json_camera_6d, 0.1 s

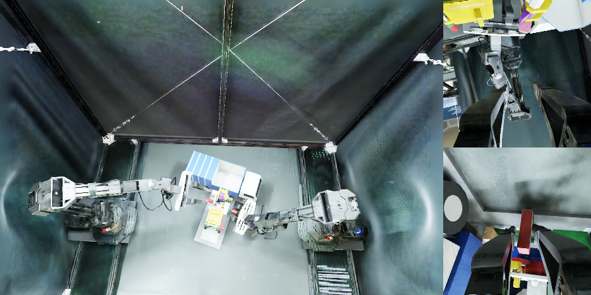R 55 299 1217, -42 5 91, -42 88 -24, 18. L -58 190 1028, 87 25 42, 14 -95 28, 31. Camera 1257, 3 -44 -90
{"right": {"position": [0.055, 0.299, 1.217], "rotation": [0.807, 0.480, 0.343, -0.419, 0.876, -0.241], "gripper": 0.018}, "left": {"position": [-0.058, 0.190, 1.028], "rotation": [-0.474, 0.187, 0.861, 0.140, -0.949, 0.283], "gripper": 0.031}}

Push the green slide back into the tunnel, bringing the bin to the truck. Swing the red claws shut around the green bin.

{"right": {"position": [0.057, 0.298, 1.219], "rotation": [0.810, 0.480, 0.336, -0.421, 0.876, -0.235], "gripper": 0.017}, "left": {"position": [-0.061, 0.187, 1.038], "rotation": [-0.493, 0.373, 0.786, 0.065, -0.885, 0.461], "gripper": 0.032}}
